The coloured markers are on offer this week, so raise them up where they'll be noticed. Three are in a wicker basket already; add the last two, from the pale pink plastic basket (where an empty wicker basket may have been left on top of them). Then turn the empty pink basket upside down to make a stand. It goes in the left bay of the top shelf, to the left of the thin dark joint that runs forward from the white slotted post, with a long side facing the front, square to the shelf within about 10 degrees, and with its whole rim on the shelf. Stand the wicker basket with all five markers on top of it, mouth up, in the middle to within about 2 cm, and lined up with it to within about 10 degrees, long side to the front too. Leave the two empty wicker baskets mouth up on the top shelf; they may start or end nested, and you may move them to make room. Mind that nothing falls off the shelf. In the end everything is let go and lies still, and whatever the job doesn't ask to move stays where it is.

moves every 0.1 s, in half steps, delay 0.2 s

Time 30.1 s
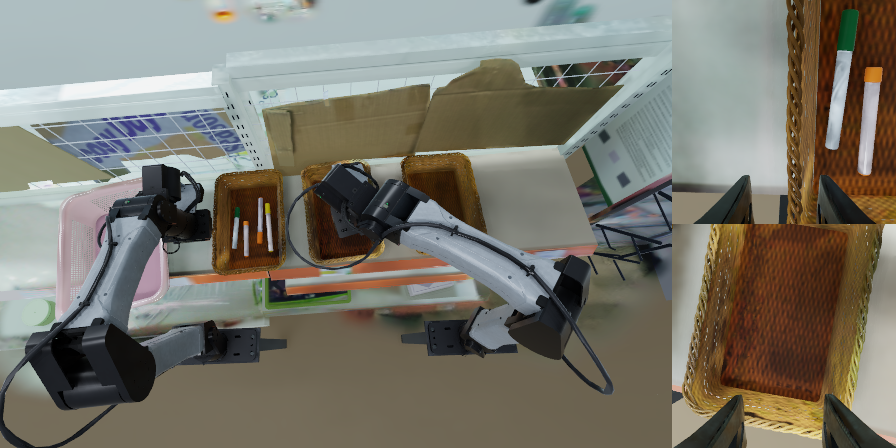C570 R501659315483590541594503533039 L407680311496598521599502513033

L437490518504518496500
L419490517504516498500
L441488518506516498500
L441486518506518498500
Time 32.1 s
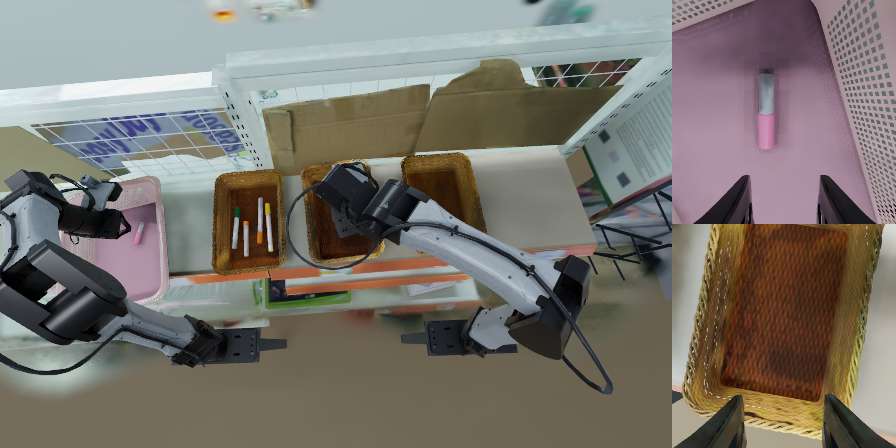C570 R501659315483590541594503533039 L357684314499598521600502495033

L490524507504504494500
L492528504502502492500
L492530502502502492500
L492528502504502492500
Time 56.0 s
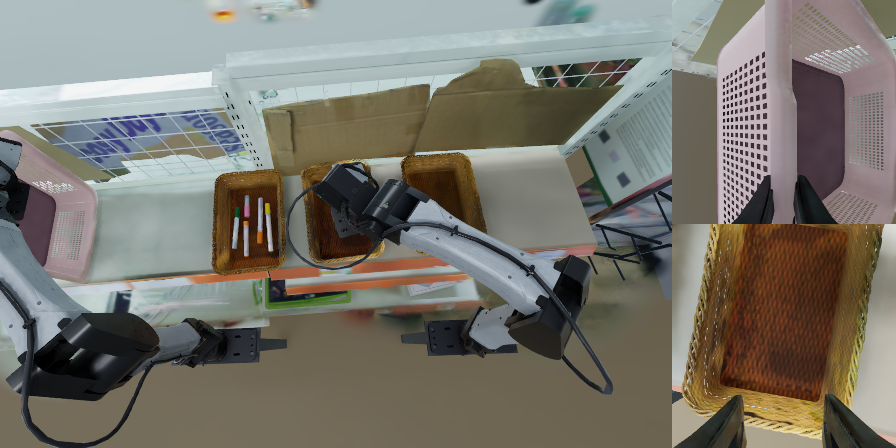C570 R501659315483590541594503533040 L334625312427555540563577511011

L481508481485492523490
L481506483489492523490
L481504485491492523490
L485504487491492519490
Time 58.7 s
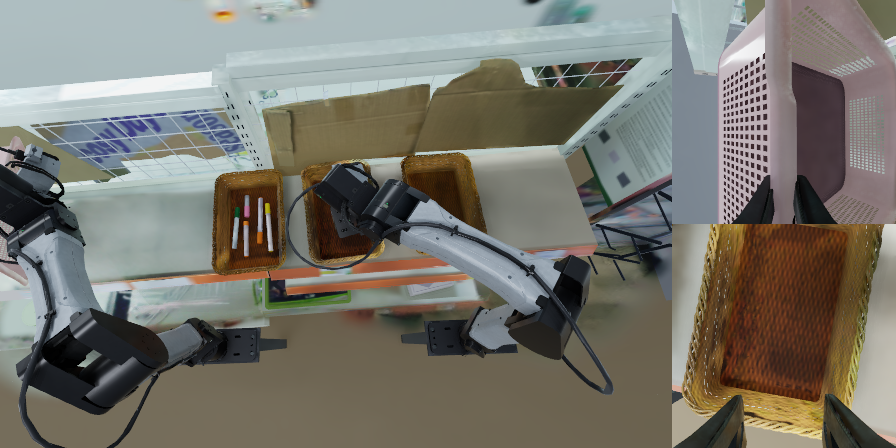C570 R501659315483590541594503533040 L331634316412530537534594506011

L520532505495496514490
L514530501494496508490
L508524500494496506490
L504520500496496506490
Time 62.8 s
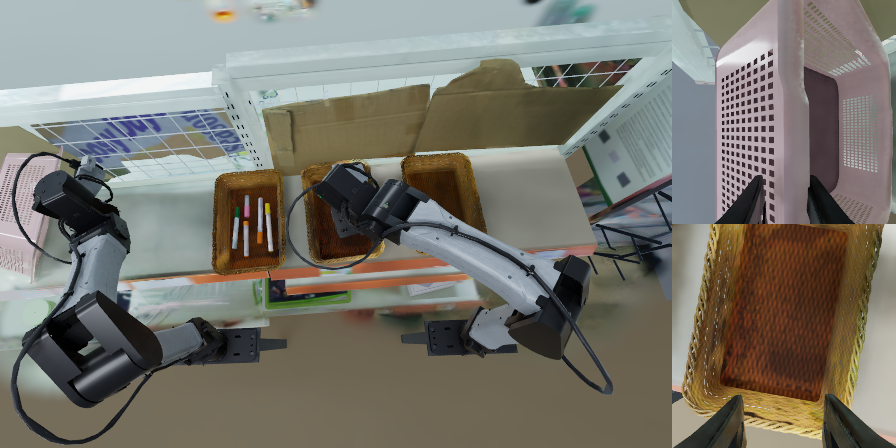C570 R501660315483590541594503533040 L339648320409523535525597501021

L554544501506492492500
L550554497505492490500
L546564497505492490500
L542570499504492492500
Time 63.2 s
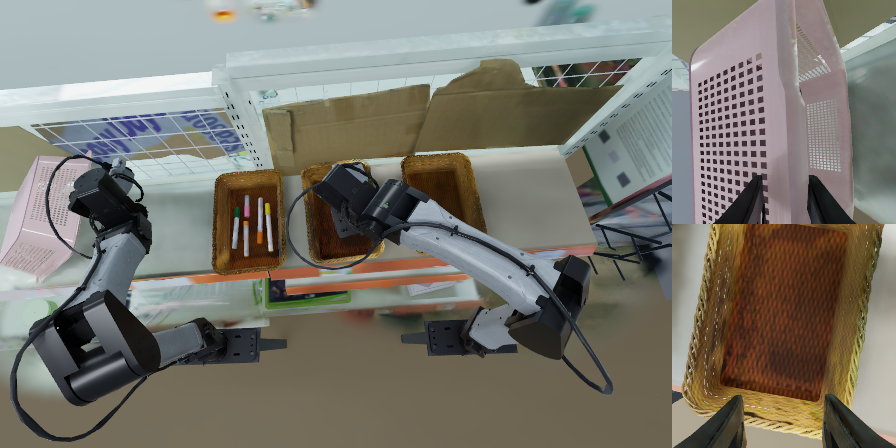C570 R501660315483590541594503533040 L350657322410528534530595501022

L540574498502492492500
L536578498500492492500
L532572500504492494500
L528568500504492494500
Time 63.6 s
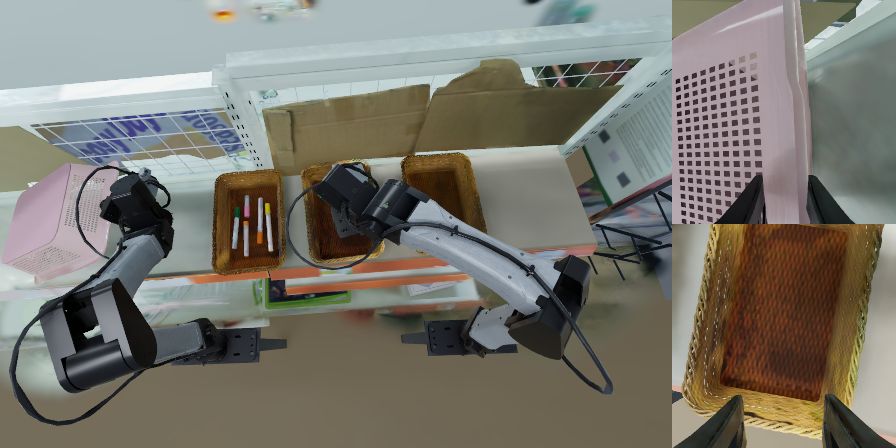C570 R501660315483590541594503533040 L357670323412533533535593500021

L526572498502490496500
L522572499504490496500
L520568499504490498500
L512546497502492500500
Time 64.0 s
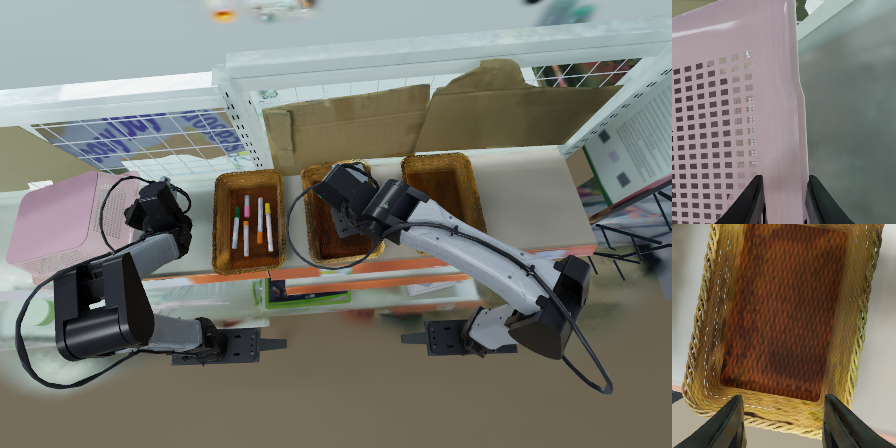C570 R501660315483590541594503533040 L362684323412536531539592501021

L508536496502492500500
L506528498504492500500
L506530498502494500500
L504526500502494502500
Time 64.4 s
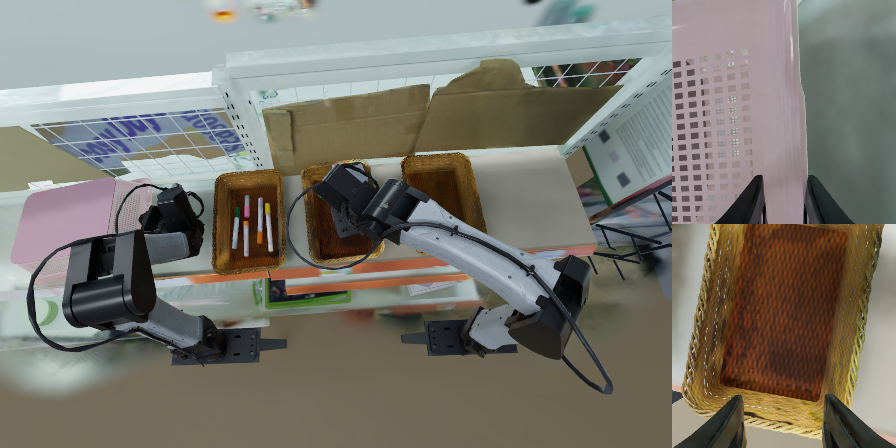C570 R501660315483590541594503533040 L364692323412538528540592502021

L504520500
L504516498
L502512500
L502512500
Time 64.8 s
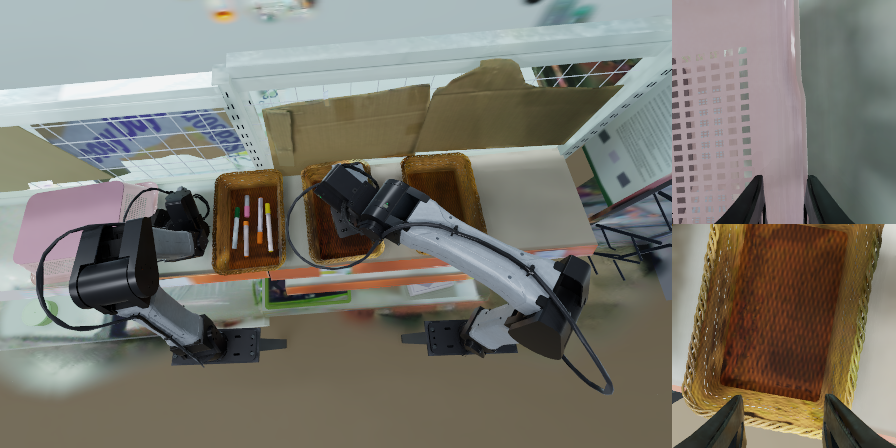C570 R501660315483590541594503533040 L365697323412538527541591503021

L504512500500496500500
L504512498
L502504500
hold
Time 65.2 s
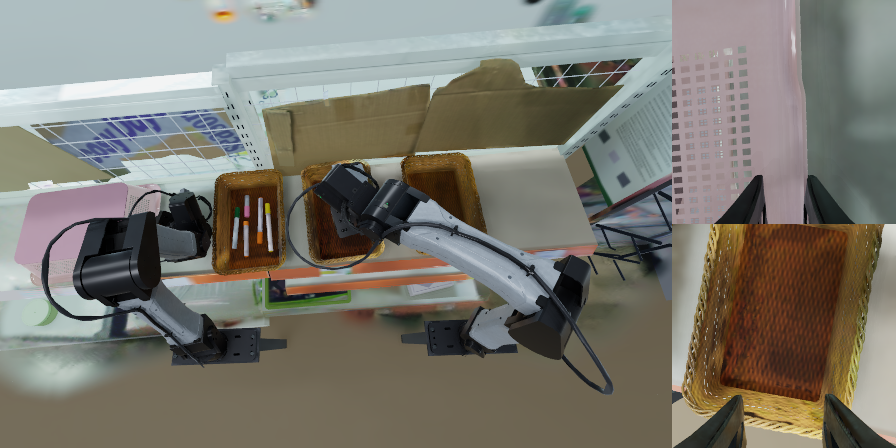C570 R501660315483590541594503533040 L365700322412539526541591503021

L500494504
L500494504
L500494504
L500494504
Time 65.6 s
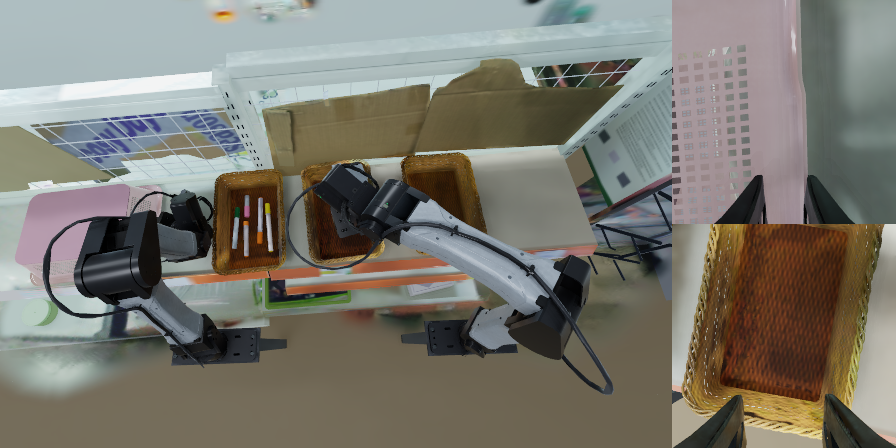C570 R501660315483590541594503533040 L366701322412540526542591503021

L500494506
L500494506
L500494506
L500496506
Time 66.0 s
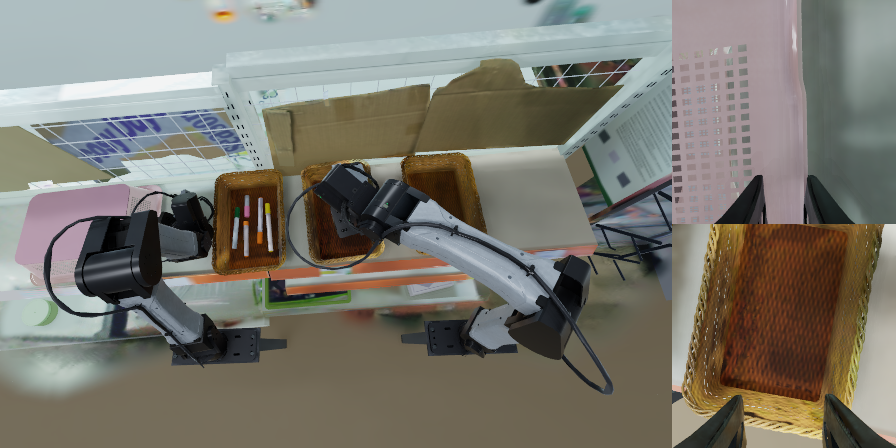C570 R501660315483590541594503533040 L366701322411539525541591503021

L500496506
L500496506
L500496506
L500498504
hold
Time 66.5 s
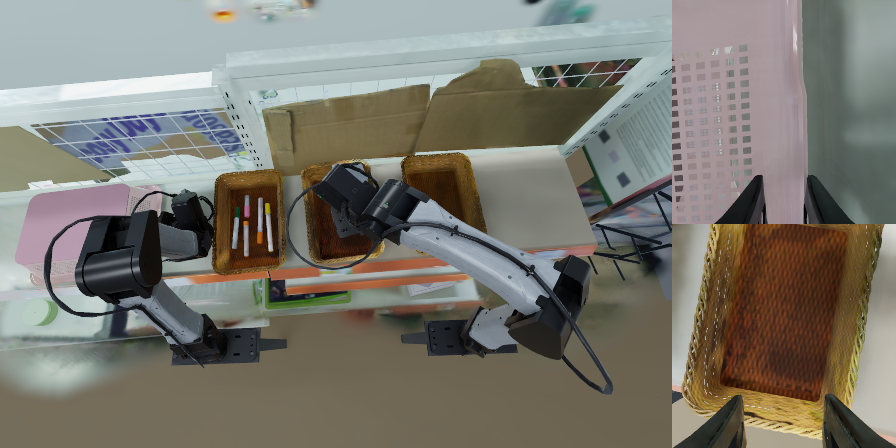C570 R501660315483590541594503533040 L366700323411538525540591504021

hold
hold
L510504501501500484500
L522508503504502468500
L541494511515502457500
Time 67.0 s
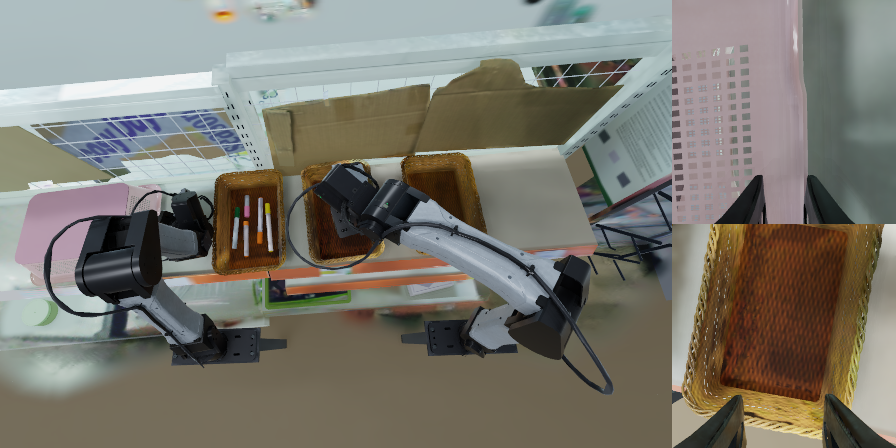C570 R501660315483590541594503533040 L366702322412541523542591500021

L554474527527500452500
L570464530529498448500
L579460525526498443500
L567460520526496441500
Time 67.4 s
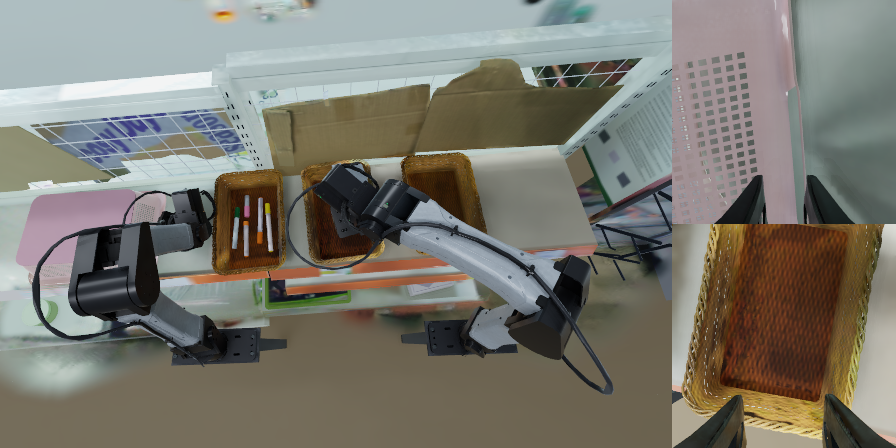C570 R501660315483590541594503533040 L373701321422559520560580498021

L555464517524496441500
L548472509520496439500
L546478503514498439500
L540476500512496439500
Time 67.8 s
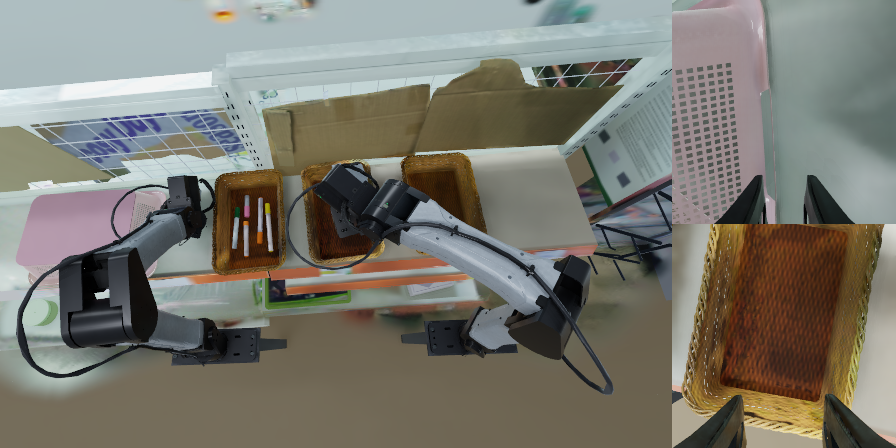C570 R501660315483590541594503533040 L383695321440577522579561503021

L542474503512498439500
L544472503512498439500
L546472501512500439500
L546470501512500439500
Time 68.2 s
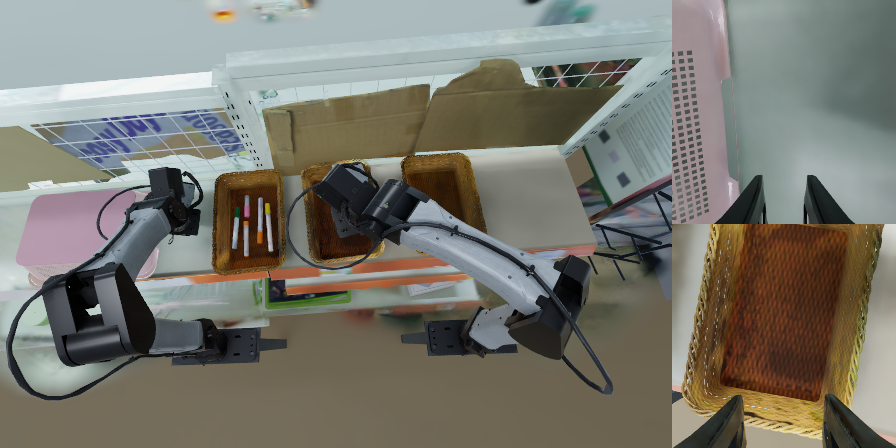C570 R501660315483590541594503533040 L388692320462590521593537506021

L546468499512500439500
L548464501512500439500
L550462501512500439500
L550462501512502439500
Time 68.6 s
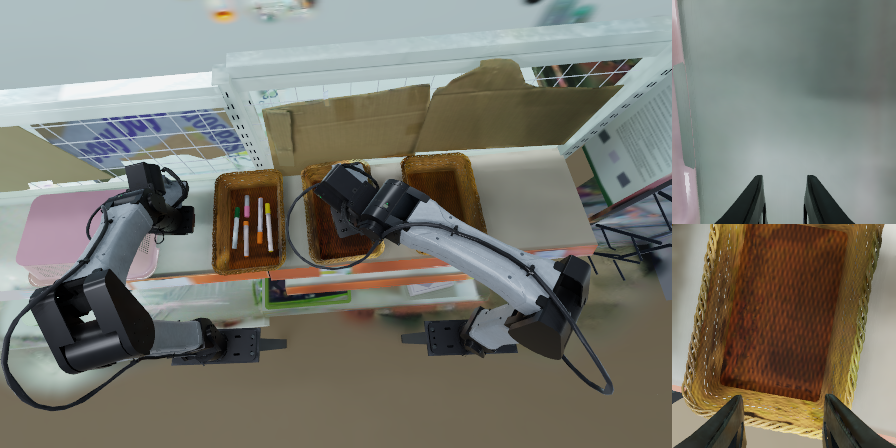C570 R501660315483590541594503533040 L393689318488597519599511509021

L550464501512502439500
L552470501510502436500
L552474501510504438500
L542484503509506452500
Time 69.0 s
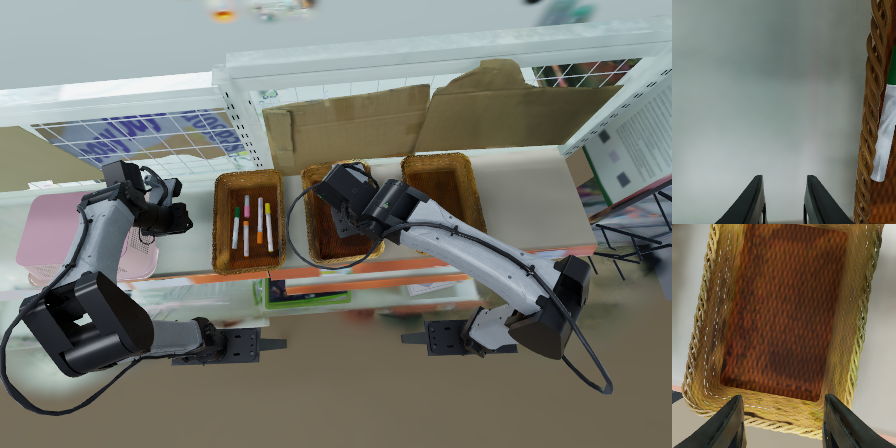C570 R501660315483590541594503533040 L399684316514597521598484513021

L536494508510506465500
L531500510510506473500
L528504508507504476500
L526508506505504478500
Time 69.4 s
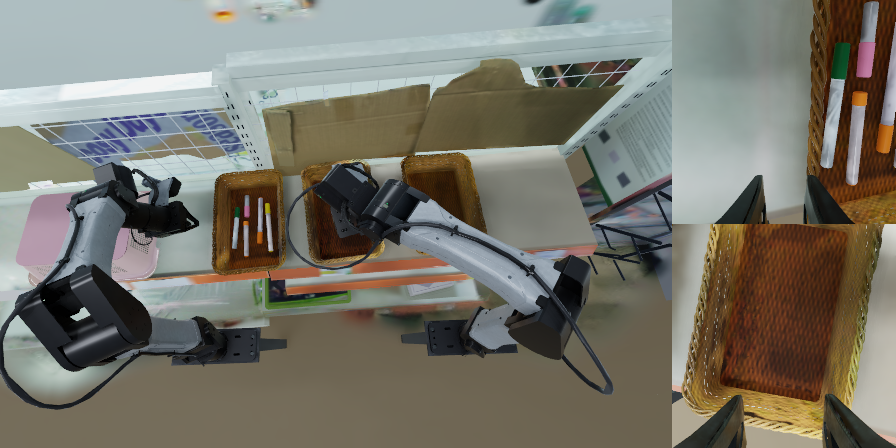C570 R501660315483590541594503533040 L403683317530593522594467512021

L526512502505504478500
L526514500503502478500
L528516496501502478500
L527516490499502482500
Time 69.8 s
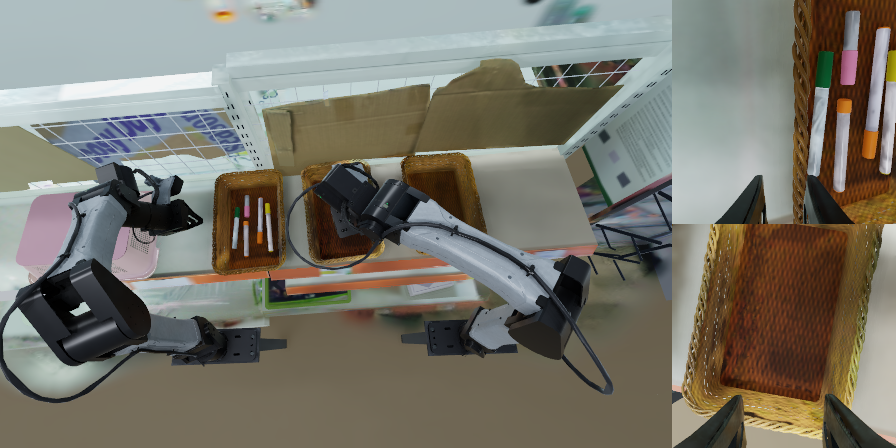C570 R501660315483590541594503533040 L405684319535591524592462511021

L523514487499502484500
L521512487499502486500
L519510487499502486500
L519512487499502486500
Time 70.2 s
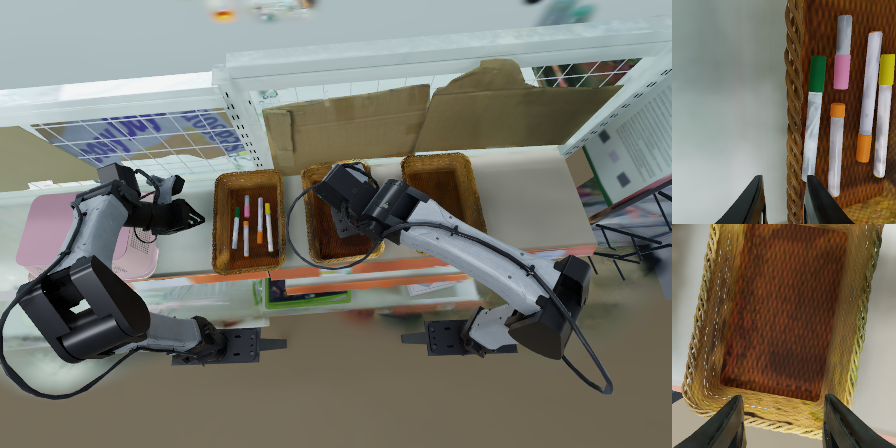C570 R501660315483590541594503533040 L406684319537590525591460510021

L519512487499502486500
L515508491501502490500
L508504495500502494500
hold
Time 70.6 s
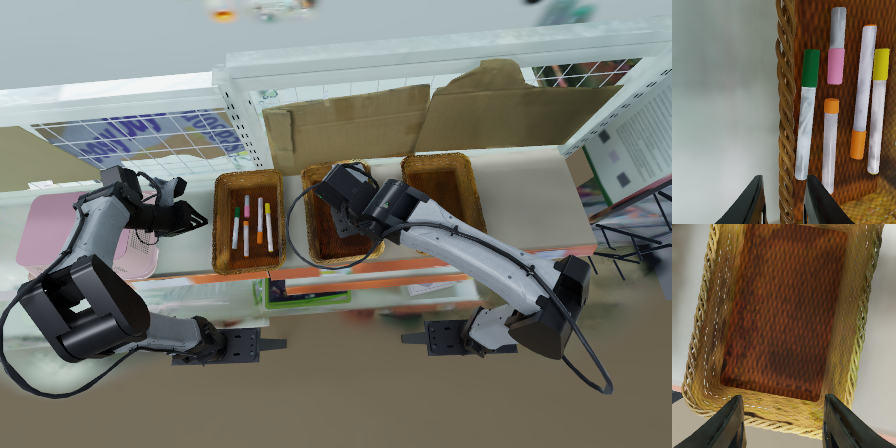C570 R501660315483590541594503533040 L408686318541588524589456511021

hold
hold
L496502498
hold
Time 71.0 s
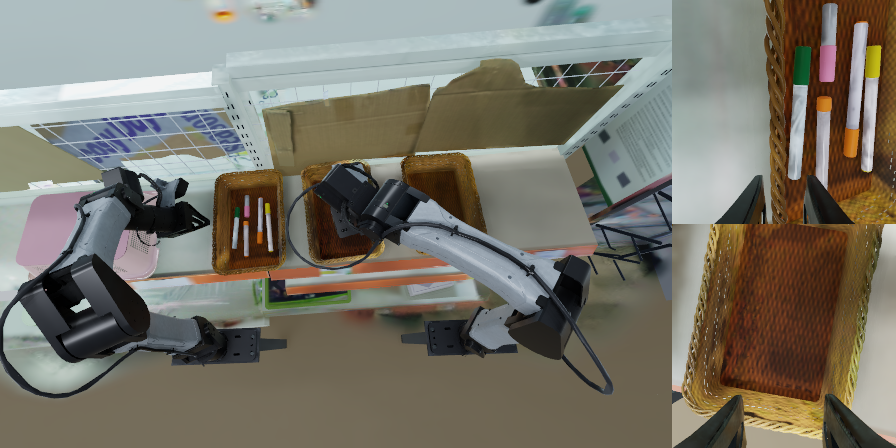C570 R501660315483590541594503533040 L409686318542587524589455510021

hold
hold
hold
L508522506500498500513
L515540511500498500513
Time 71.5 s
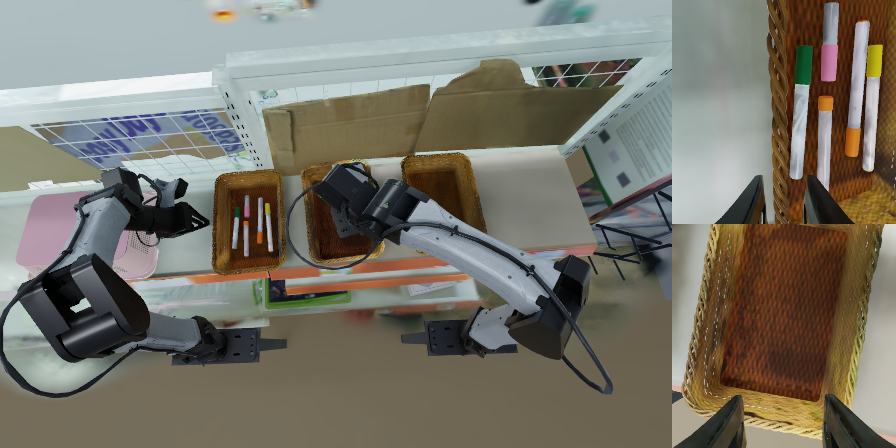C570 R501660315483590541594503533040 L408686318542587524589455509021

L523548509496498498507
L522532503494498498500
L524524507
L521522509
